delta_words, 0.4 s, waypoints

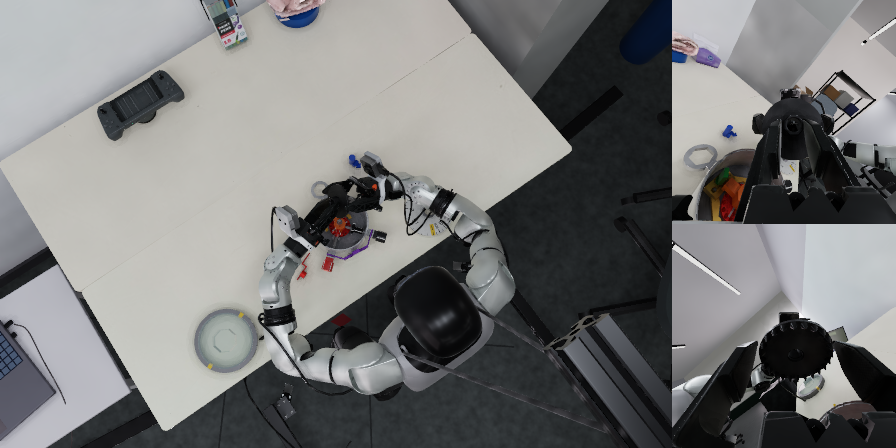R -5 1228 300, -82 -50 -29, -57 62 54, 80. L -19 1225 287, 64 -8 76, 57 -62 -54, 22. Camera 1440, -1 98 20, 100 1 0

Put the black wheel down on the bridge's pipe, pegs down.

R right 1 up 1 near 1 tipaway 0 open 2 L left 2 up 3 ccw 1 close 10
